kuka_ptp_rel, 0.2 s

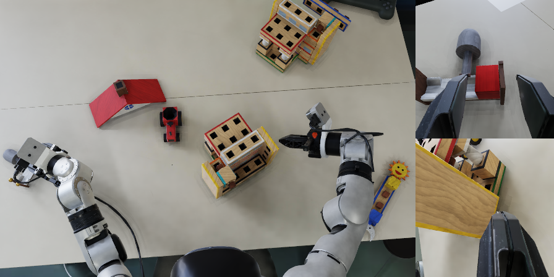R joints -59 -50 45 70 49 30 85, 342 -191 62, 28 85 -46, 57 -53 -63, 0. L joints -36 26 25 22 -33 38 47, 355 404 45, 44 72 -53, 85 -53 -1, 45. Camera 69 12 950, 31 -2 -95, -8 -100 0

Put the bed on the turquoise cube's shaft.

L: PTP_REL {A1 -1.09, A2 0.77, A3 -0.21, A4 3.45, A5 0.68, A6 -1.82, A7 -1.57}
L: GRIP(45.9)
